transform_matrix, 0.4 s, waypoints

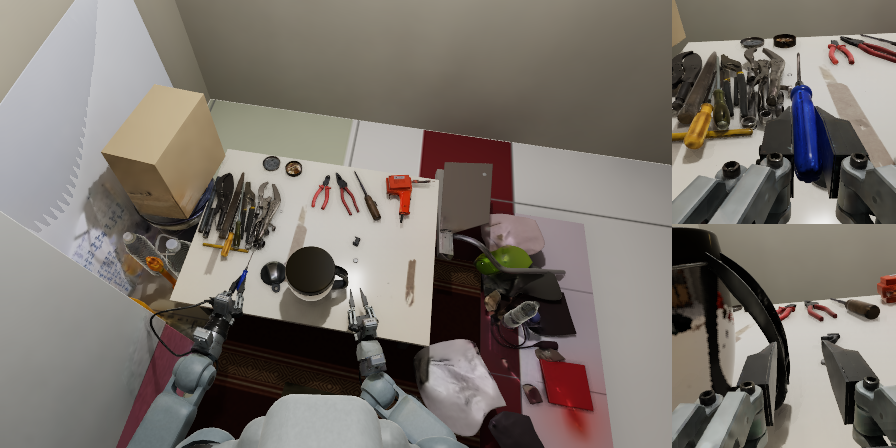R 460 -76 82, 98 22 1, 22 -97 -10, 30. L 468 270 144, 95 -23 -22, -24 -97 0, 14. Camera 65 -12 1269, 47 0 -88, 3 -100 1
right matrix: 0.011 0.217 0.976 0.460 -0.104 -0.971 0.216 -0.076 0.995 -0.104 0.012 0.082; gripper: 0.030
left matrix: 0.213 -0.238 0.948 0.468 -0.055 -0.971 -0.232 0.270 0.976 -0.003 -0.220 0.144; gripper: 0.014

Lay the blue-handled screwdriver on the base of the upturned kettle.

right matrix: 0.011 0.217 0.976 0.460 -0.102 -0.971 0.217 -0.076 0.995 -0.102 0.012 0.082
left matrix: 0.196 -0.224 0.954 0.468 -0.043 -0.974 -0.220 0.201 0.980 0.002 -0.201 0.195; gripper: 0.000
